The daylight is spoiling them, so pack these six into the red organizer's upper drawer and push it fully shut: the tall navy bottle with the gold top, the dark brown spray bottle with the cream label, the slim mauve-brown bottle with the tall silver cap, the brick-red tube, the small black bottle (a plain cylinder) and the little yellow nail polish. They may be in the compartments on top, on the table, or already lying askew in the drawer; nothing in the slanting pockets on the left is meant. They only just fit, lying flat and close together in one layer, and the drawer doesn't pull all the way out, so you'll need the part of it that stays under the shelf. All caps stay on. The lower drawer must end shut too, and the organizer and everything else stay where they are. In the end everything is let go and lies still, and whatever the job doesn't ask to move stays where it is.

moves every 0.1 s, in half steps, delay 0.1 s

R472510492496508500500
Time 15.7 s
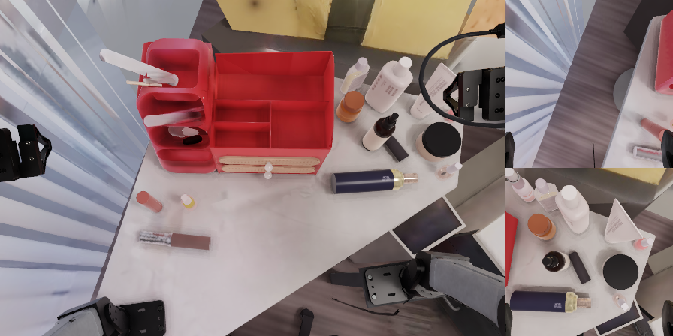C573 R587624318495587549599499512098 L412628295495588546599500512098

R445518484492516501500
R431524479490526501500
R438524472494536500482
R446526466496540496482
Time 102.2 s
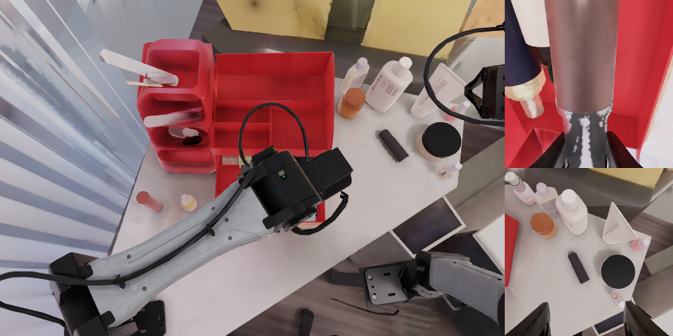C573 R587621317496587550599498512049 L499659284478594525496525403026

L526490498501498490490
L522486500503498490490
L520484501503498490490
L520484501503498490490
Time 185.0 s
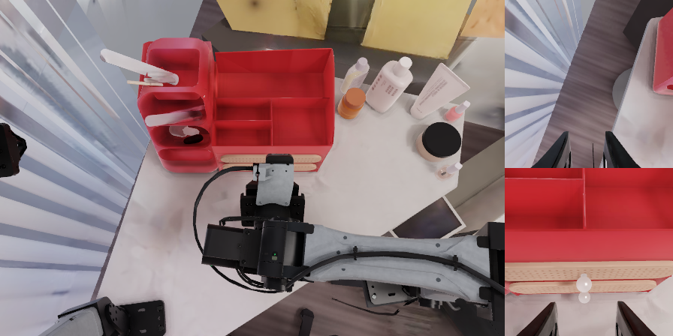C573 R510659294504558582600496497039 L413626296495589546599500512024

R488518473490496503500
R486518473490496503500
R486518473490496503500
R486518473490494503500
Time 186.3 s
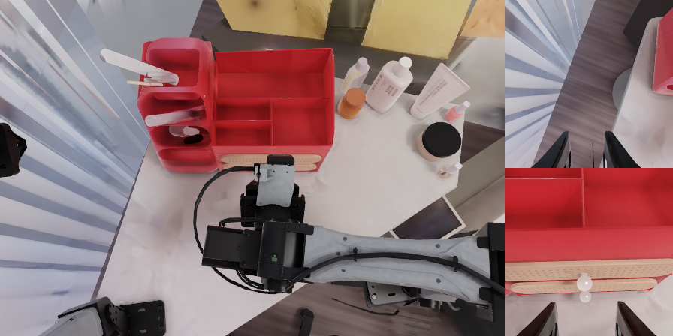C573 R510659293503559581600497498039 L413626296495589546599500512024

R491514483492498501500
R495510490
R496508494
R496508494
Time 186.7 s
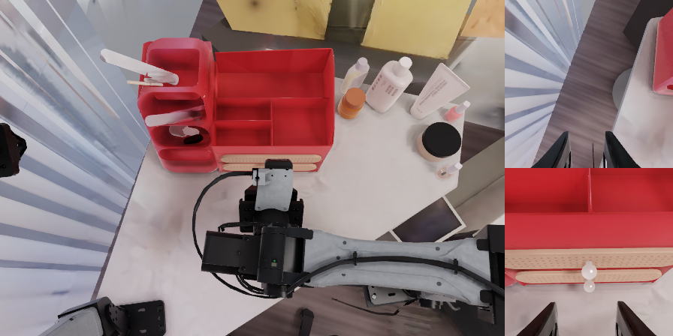C573 R509660292502560580600498499039 L413626296495589546599500512024

R496508496
R496508496
R496508496
R496508496
R496508496
R496506496
R496506496
R498506498
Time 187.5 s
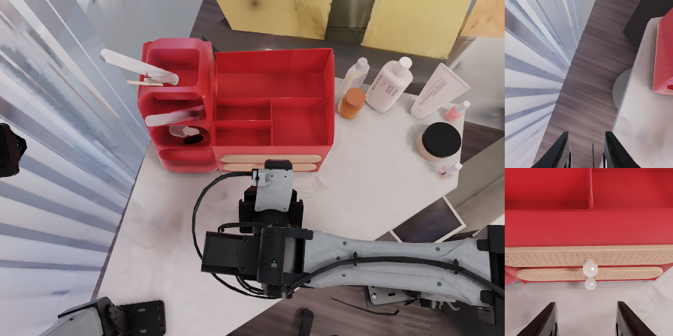C573 R509660291502561579600499499039 L413626296495589546599500512024

R500506500
R500506500
R500506500
R500506500
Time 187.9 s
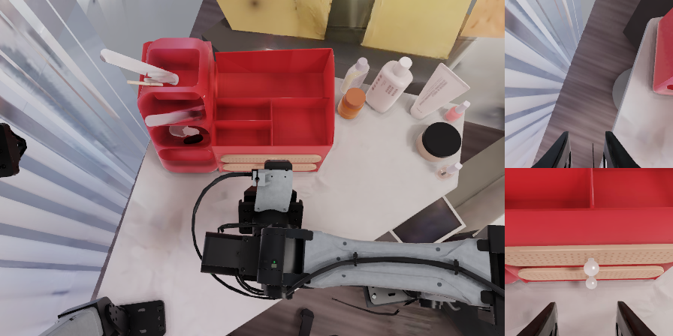C573 R509660291502561579600499499039 L413626296495589546599500512024

R500506500
R500506500
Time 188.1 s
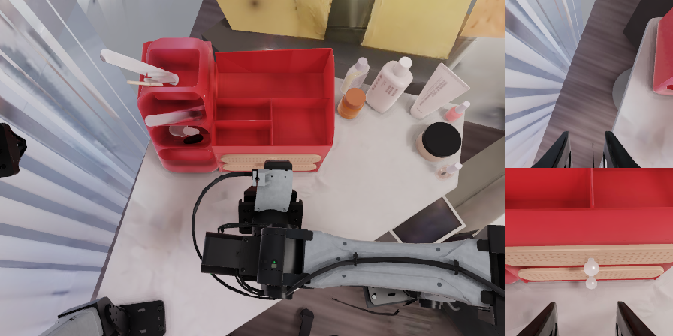C573 R509660291502561579600499499039 L413626296495589546599500512024

done
